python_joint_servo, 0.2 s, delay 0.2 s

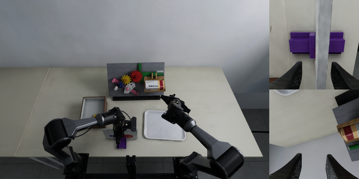R joints 44 72 -49 -46 51 -90, 306 -239 230, 69 -21 -70, 44 88 17, 37. L joints -60 94 -59 0 60 33, 155 63 113, 1 1 -100, -100 -1 -1, 44. Camera -168 -41 1030, 56 3 -83, 4 -100 -1
right.servo_j([0.760, 1.259, -0.847, -0.804, 0.897, -1.573])
right.gripper.move(0.037)
left.servo_j([-1.049, 1.636, -1.026, -0.001, 1.049, 0.572])
left.gripper.move(0.044)

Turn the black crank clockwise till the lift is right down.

right.gripper.move(0.038)
left.servo_j([-1.044, 1.570, -1.070, -0.008, 1.125, 0.573])
